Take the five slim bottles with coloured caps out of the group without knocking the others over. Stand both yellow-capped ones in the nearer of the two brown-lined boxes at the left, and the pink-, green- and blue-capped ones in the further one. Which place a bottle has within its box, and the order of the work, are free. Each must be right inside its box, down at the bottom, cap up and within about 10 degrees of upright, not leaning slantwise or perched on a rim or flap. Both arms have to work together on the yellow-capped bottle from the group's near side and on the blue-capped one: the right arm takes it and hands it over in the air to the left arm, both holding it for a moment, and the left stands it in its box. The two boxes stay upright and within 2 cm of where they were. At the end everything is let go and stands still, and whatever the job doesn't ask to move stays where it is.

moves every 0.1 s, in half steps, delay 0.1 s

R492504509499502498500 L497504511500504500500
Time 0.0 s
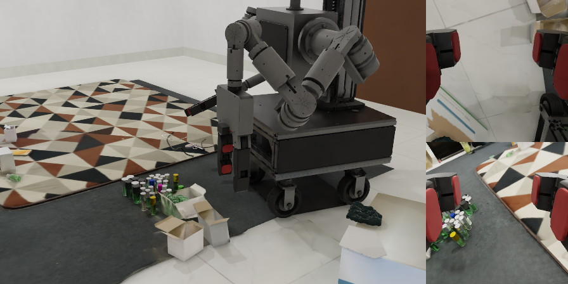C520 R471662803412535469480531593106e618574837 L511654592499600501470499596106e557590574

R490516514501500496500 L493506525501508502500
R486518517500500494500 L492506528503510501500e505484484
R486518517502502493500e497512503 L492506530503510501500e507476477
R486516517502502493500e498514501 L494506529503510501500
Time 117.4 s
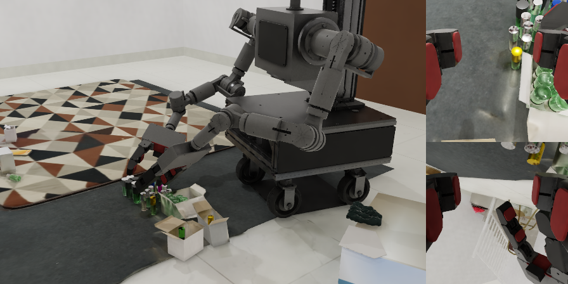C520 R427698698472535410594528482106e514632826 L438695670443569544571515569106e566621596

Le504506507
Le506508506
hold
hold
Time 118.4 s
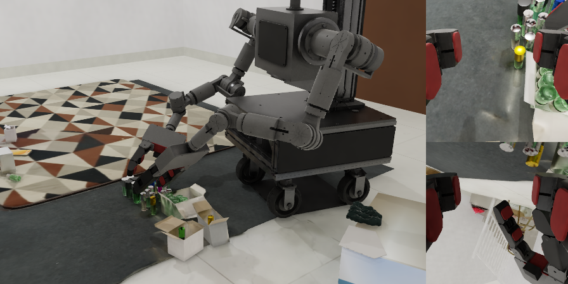C520 R427699698473535410594528482106e514632825 L436696670443570544572516568106e563620598

R498504494 L476500497
R498504494 L479500498
R498504494 L474502498
R498504494 L472500496
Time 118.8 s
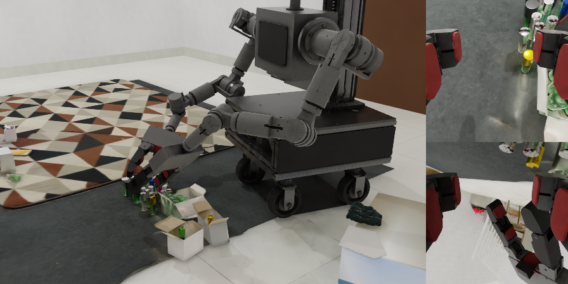C520 R426700697473535410594528482106e513632824 L431697669443570544572516568106e559617599

R498506492 L472500496
R498504494 L480500498
R498502494 L481506500
R498504494 L479512498
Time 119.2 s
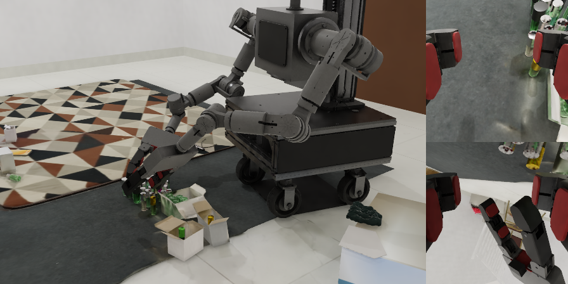C520 R426701696473535410594528482106e512632822 L426697668443570544572516568106e555614601

R498506492 L477514499
R498506494 L481508500
R498504494 L487512500
R496504495 L490516501
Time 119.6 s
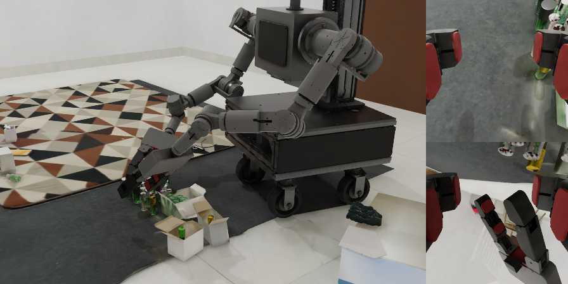C520 R426703695473535410594528482106e511632820 L422700668443570544572516568106e551612604

R498504494 L492520500
R498504494 L492518502
R499504496 L494510502
R499504498 L496508501
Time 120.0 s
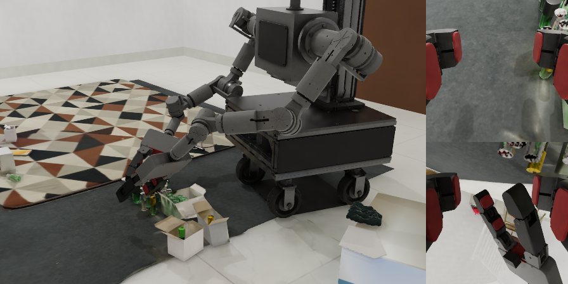C520 R425704694473535410594528482106e511631819 L420704667443570544572516568106e549610607

R499504496 L496512501
R499504496 L497514503
R499502496 L497510503
R497502497 L499508503
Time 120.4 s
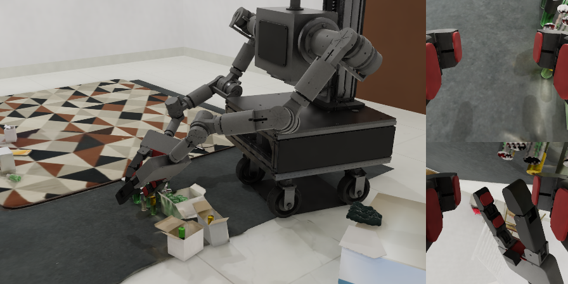C520 R425705694472535410594528482106e510631818 L420706668443570544572516568106e548610608

R497502499 L498506501
R499502498 L500508500
R501504497 L501508502
R499504498 L501508502
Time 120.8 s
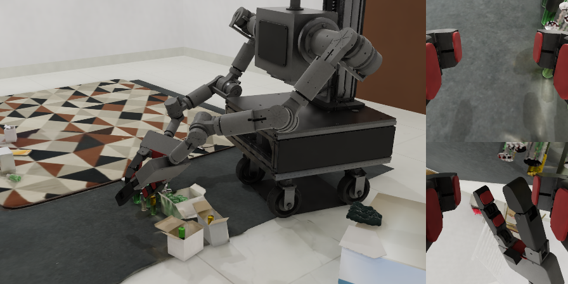C520 R425705693472535410594528482106e509631817 L420708667443570544572516568106e547609609

R497502497 L501506502
L501506502
R499502498 L499504503
L501504502e496494493
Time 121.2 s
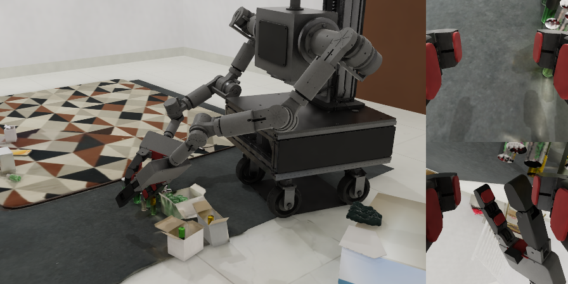C520 R425706693472535410594528482106e509631816 L420709668443570544572516568106e547609610

L501504502e497494490
R499500498 L500504500
R499502498 L499504498
L500504500
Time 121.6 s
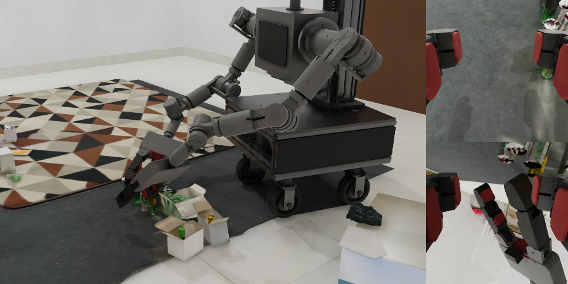C520 R425706693472535410594528482106e508630816 L420710668443570544572516568106e546608610

R499502498 L501504502
L501504502
R499502498 L499504503
R499504496
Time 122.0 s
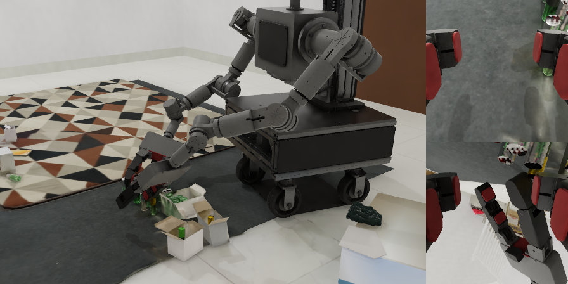C520 R424706693472535410594528482106e508630815 L420711668443570544572516568106e546608610

R499504496
R499504496
hold
hold
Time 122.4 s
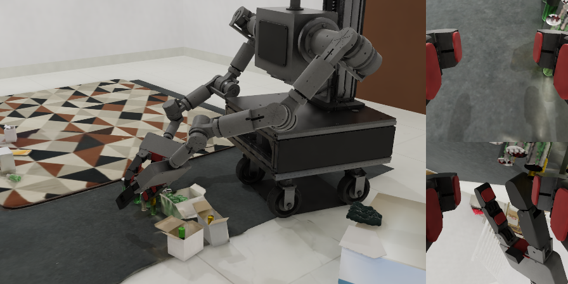C520 R424707692472535410594529482106e507630814 L420711668443570544572516568106e546608611

hold
hold
L503500501
L503500503
R499500498 L503502503
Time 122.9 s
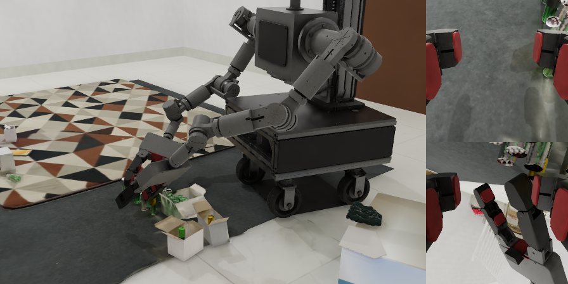C520 R424707692472535410594528482106e507630814 L419710669443569544572516568106e546608611

L503502503
L503502503
R497500499 L503500503
L503500503
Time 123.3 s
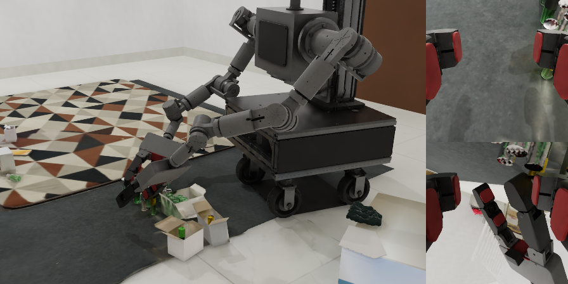C520 R424707692473535410594528482106e507630814 L420711670443569544572516568106e546608611

hold
L503500503
L503500503
L504502505
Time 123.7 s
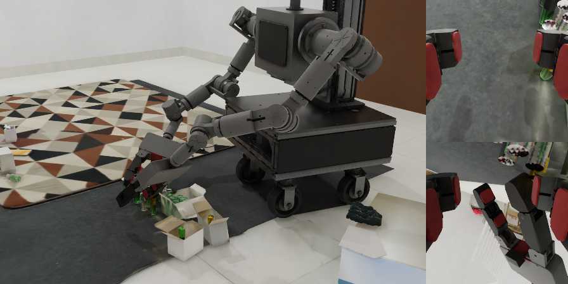C520 R424707692472535410594529482106e507629814 L420710670443569544572516568106e547609610

L504502505
hold
hold
hold
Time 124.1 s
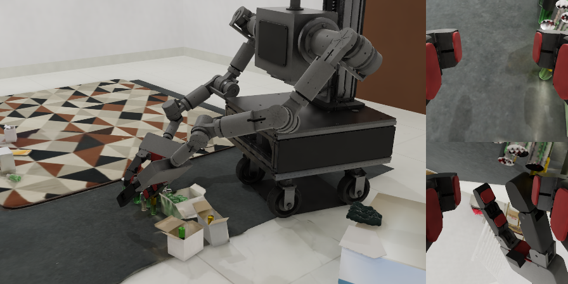C520 R424707692472535410594528482106e507629814 L420710671443569544572516568106e547610610

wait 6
L503500501
L503498503
L503498503
R500498500 L501496502
R500496500 L500496500
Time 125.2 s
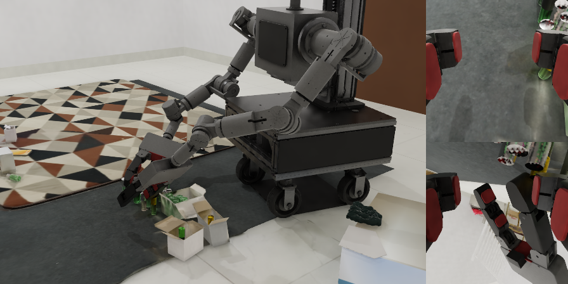C520 R424707691473535410594528482106e507629814 L421710671443569544572517568106e548610610

R500494500 L500496500
R500494500 L500494500
L500496500
hold
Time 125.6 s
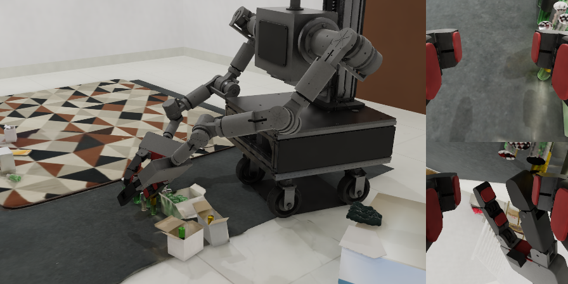C520 R424705691473534410594529482106e507630814 L421709671443569544572516568106e548610609

hold
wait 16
L500498500
L500496500
hold
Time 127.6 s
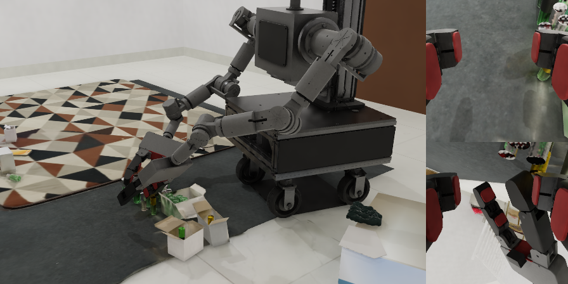C520 R424705691473535410594528482106e507630814 L421709671443569544572516568106e548610609

L500496500
hold
hold
hold
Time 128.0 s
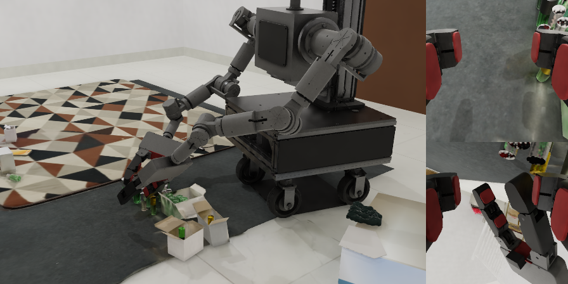C520 R424705691473535410594528482106e507630814 L421708671443569544572516568106e548610609

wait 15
L496494493499504503500
L489486485495506506500
R501492504 L490482486490512507500
R502482508499502498500 L493480490486516510500
